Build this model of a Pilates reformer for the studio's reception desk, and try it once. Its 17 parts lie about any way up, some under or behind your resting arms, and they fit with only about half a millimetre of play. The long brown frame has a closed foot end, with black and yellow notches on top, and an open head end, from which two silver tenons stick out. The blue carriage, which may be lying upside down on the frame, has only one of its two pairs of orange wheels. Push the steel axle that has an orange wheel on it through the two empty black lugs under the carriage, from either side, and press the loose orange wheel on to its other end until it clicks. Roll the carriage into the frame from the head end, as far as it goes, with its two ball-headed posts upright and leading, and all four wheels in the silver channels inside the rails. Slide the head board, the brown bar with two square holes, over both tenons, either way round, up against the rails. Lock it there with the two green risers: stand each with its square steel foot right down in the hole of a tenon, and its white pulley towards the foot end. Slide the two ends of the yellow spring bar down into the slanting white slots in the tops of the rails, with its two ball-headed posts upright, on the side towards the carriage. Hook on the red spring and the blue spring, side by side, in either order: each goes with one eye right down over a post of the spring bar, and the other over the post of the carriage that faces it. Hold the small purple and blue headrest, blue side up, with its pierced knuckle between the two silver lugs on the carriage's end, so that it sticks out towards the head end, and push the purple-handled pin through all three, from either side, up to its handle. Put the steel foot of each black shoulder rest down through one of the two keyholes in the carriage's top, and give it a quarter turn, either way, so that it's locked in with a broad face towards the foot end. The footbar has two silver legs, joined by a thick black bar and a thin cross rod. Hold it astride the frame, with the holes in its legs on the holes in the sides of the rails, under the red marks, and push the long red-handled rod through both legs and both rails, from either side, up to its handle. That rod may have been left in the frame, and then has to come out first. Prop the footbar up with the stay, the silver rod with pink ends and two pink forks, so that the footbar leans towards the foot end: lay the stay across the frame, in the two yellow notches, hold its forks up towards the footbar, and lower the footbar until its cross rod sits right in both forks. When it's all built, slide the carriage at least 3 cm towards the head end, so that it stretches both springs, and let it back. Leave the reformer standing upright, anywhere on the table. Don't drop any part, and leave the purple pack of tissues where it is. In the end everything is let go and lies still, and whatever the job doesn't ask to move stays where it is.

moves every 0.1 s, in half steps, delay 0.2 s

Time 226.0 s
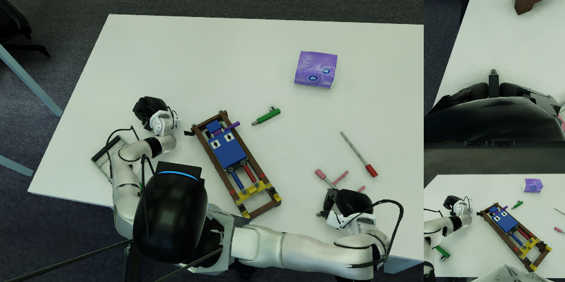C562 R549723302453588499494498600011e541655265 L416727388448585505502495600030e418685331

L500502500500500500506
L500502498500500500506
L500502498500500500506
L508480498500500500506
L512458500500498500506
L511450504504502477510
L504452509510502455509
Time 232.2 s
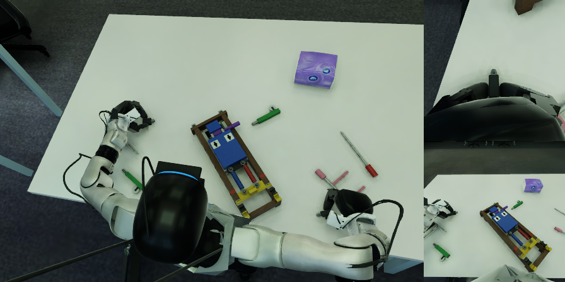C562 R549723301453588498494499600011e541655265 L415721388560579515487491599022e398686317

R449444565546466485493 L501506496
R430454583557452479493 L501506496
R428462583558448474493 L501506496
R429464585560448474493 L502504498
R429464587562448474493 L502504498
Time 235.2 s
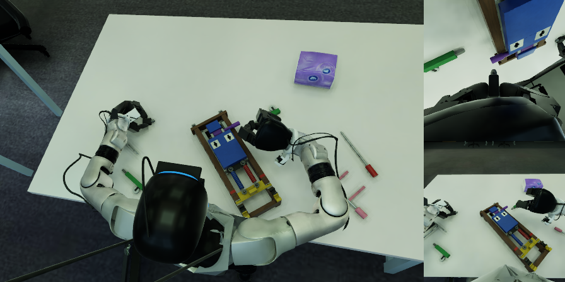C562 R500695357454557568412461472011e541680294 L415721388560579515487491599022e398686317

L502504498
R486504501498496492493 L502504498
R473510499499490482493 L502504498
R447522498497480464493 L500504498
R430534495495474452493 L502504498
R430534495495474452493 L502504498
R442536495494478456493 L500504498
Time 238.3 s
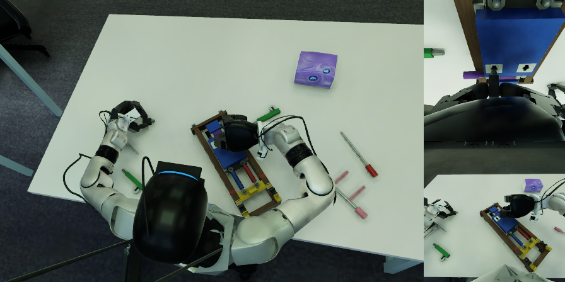C562 R483702357465574558412496453011e535677305 L415721388560579515487491599022e398686317

R498506500 L500504498
R498506500 L500504498
R498506500 L500504498
R498508500 L499504496
R498508500 L502504498
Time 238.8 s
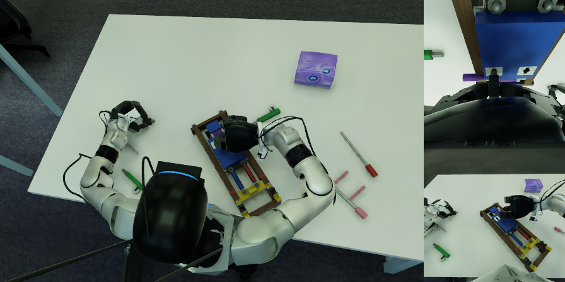C562 R483703357465574558412496453011e535678305 L415721388560579515487491599022e398686317

R498508500 L500504498
R500508500 L501504496
R500510500 L499504496
R498510500 L502504498
R498512500 L500504498
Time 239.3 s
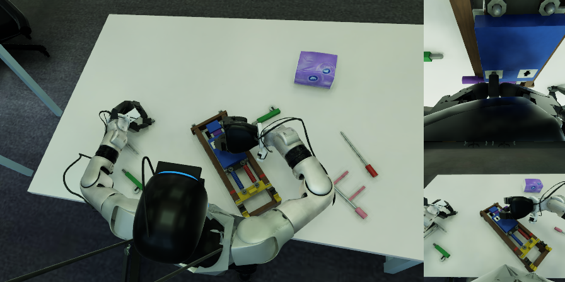C562 R483705357465574558412495453011e535679305 L415721388559579515487491599022e398686317

R498508500 L500504498
R500504498 L500504498
R500504498 L500504498
L502504498
L502504498
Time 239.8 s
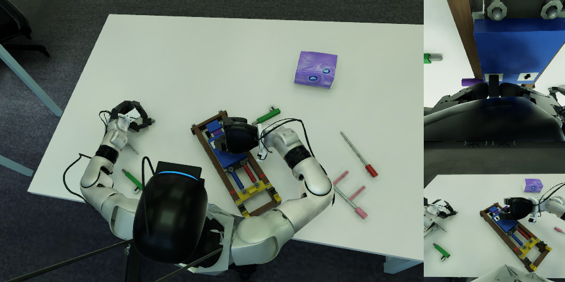C562 R483706357465573558412495453011e535680305 L415721388560579515487491599022e398686317

R500504498 L502504498
L500504498
L500504498
L502504498
L500504498
R500502498500506500493 L500504498
R500502498500514500493 L502504498
R498502498500528500493 L502504498
R500502498498538500493 L502504498
R500502498496544501493 L500504498
R500502498496544501493 L502504498
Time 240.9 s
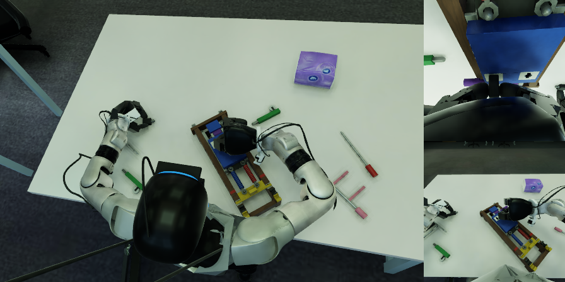C562 R483706357471572563408496462011e536681303 L415722388560579515487491599022e398686317

R502502498496546501493 L500504498
R502502498496546501493 L499504496
R499500496496546501493 L502504498
R502502498496546501493 L502504498
R502502498498546500493 L502504498
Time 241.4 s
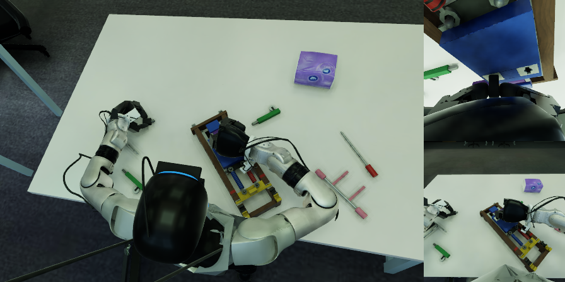C562 R483706358496573569400496499011e537686299 L415722388560579515487491599022e398686317

R502502498500544500493 L500504498
R502502498500544498493 L499504496
R502502498498546498493 L502504498
R501502496498546498493 L502504498
R503504495500546500493 L502504498
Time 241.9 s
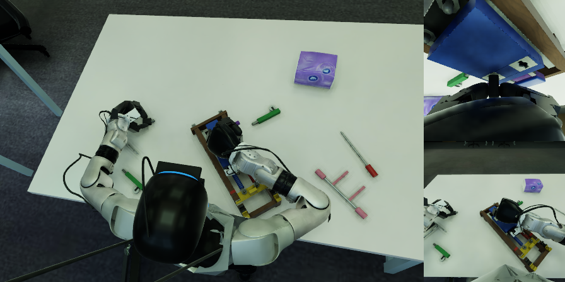C562 R483706358519573565406496533011e533693300 L415722388560579515487491599022e398686317

R501502496500544500493 L502504498
R502502498500544500493 L500504498
R504502497500546498493 L500504498
R502502498500546498493 L500504498
R502502498500546498493 L502504498
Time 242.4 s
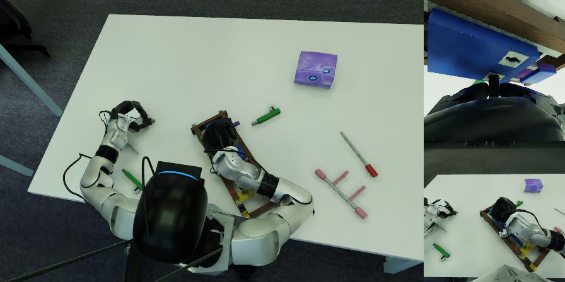C562 R483706358539574555422495562011e524699304 L415722388560579515487491599022e398686317

R502502498500546498493 L501504496
R504502497500540498493e465490527 L500504498
R504502497502536500493e475476531 L502504498
R500500500500500500492 L502504498
R500500500500500500492 L500504498
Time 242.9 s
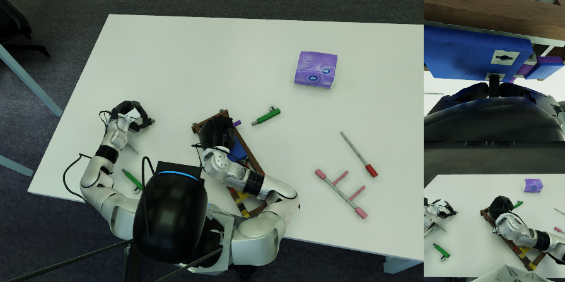C562 R484706358553573544438497579011e517700307 L415722388559579515487491599022e398686317

R495500497497492505492 L500504498
R491498498497504505492 L500504498
R496498499 L500504498
R496498499e487524486 L502504498
R493500497500502502492 L502504498
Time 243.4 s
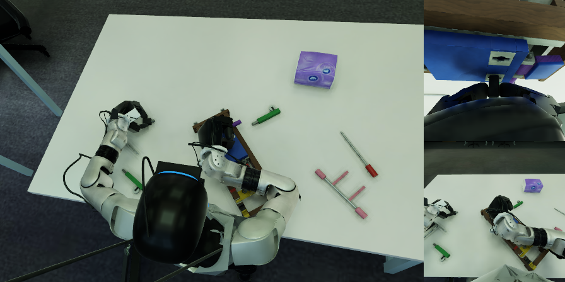C562 R484706359554573542441498580011e517697310 L415722388560579515487491599022e398686317

R496500499502506502492e492488512 L500504498
R496502499500516500492e489470527 L499504496
R491504498498522502492 L502504498
R495504497499522504492 L502504498
R497502496500516502492 L500504498
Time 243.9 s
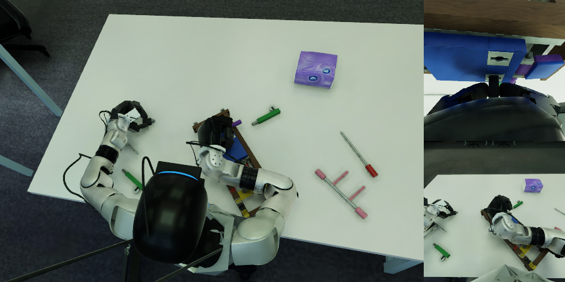C562 R484706359557573537448498585011e515696312 L415722388560579515487491599022e398686317

R495502497500508502492e492486512 L502504498
R495502497e496486511 L502504498
R495504497 L500504498
R495502497 L500504498
R495502497 L502504498
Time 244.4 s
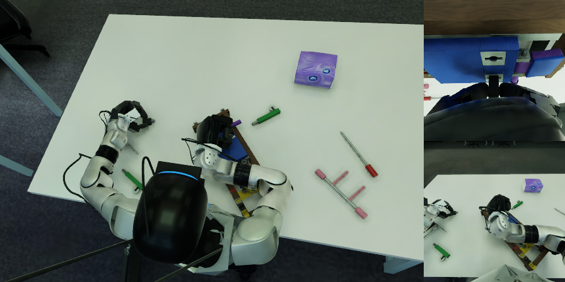C562 R484706359560573533455497589011e512695314 L415722388560579515487491599022e398686317

R496502499 L500504498
R495502497 L500504498
R496502499 L500504498
R496502499500498500519 L500504498
R496502499500498500519 L502504498
R496502499500498500515 L502504498
R500496500502500502510 L500504498
R500496502502500500508 L500504498
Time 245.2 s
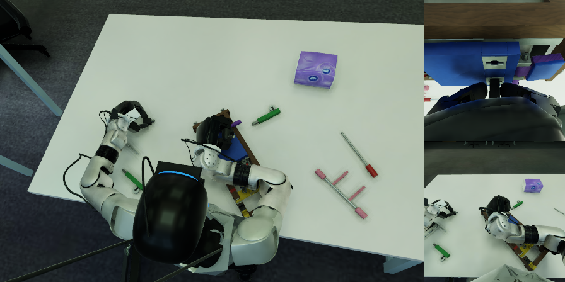C562 R484707358560573532454498589016e512695314 L415722388560579515487491599022e398686317

R500496502502500500507 L502504498
R500496502502500500506 L502504498
R500496502502500500506 L502504498
R500496502502500500505 L502504498
R500496502502500500505 L500504498
R500496502502500500505 L502504498
R500496500502500500505 L502504498
R500498500502500500505 L500504498
R500498500500500500505 L502504498
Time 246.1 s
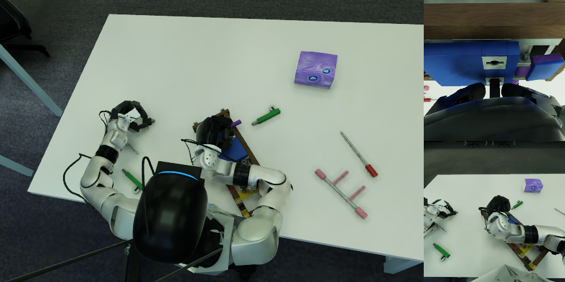C562 R484706358560573533454498589019e512694314 L415722388560579515487491599022e398686317

R500500500500500500505 L500504498
R500500500498500500505 L500504498
R500500500498500500505 L502504498
R500502500498500500505 L500504498
R500502498498500500505 L499504496
R500502498498500500505 L502504498
R502478500500500500505 L502480498
R502452500500500500505 L500456500500502502490
R526424495492508510505 L506436521522512520490
R551412488481516518505 L509420549548520536490
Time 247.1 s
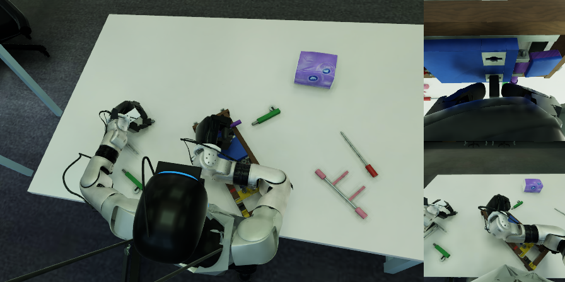C562 R484704358560573533454497589019e513693314 L415721387559580513488493599022e397685317

R585442477468528537505 L520420559564526549490
R605476472460536548505 L524422559569530550490
R618498469463544560505 L537422552568534548490
R624500468468546565505 L548420546568538546490
R630502467479546569505e583486425 L562418535567542542490
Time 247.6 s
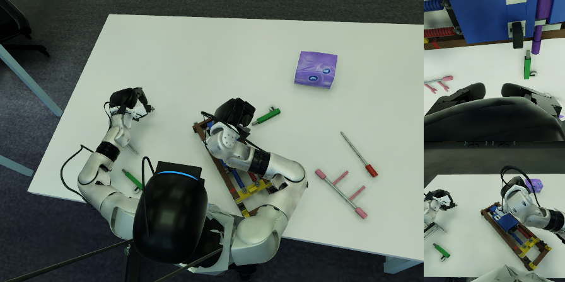C562 R503691354544590505474508596019e525683311 L420708395538586535513458590022e398682318

R638500467489548569505e579484411 L570418527567544540490
R642498466505546568505 L582420513566548538490
R639498469514544564505 L588424503564550537490
R627492473524538550505 L594430490563554533490
R610486481530530537505 L598434481561556531490
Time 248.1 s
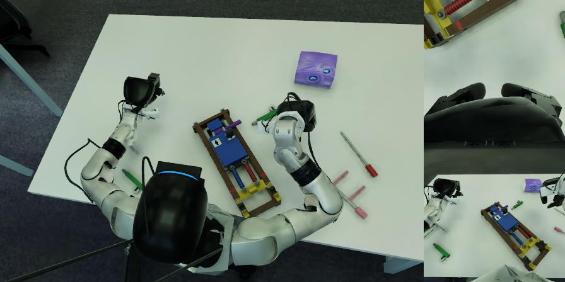C562 R534694346494599489506511599019e540682295 L436696397529574561555435553022e400682321

R581486486525520524505 L601444466557560530490
R559486491519514515505 L603452456555562530490
R533490494511508506505 L599464442552566529490
R519496494504504501505 L597474434550568529490
R509498496502502500505 L590486426546570528490
